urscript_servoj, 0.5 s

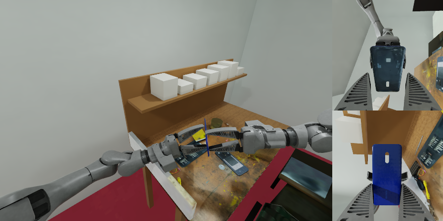R joints 72 -75 -155 -91 133 -51 47, 456 -150 239, 21 94 -26, -5 -25 -97, 74. L joints 21 39 54 -82 48 -44 28, 488 -128 231, 23 -95 23, -6 -25 -97, 98. Base. Camera 46 27 618, 87 0 -50, 0 -100 0
servoj([1.2630, -1.3154, -2.7094, -1.5950, 2.3260, -0.8837, 0.8128]) # right
rq_move(97) # right
servoj([0.3730, 0.6855, 0.9480, -1.4372, 0.8413, -0.7685, 0.4959]) # left
rq_move(46) # left
set_base([0.000, 0.000, 0.0000])

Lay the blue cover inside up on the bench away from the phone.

rq_move(182) # right
servoj([0.3678, 0.6715, 0.9504, -1.4365, 0.8357, -0.7577, 0.4834]) # left
rq_move(44) # left
set_base([0.000, 0.000, 0.0006])
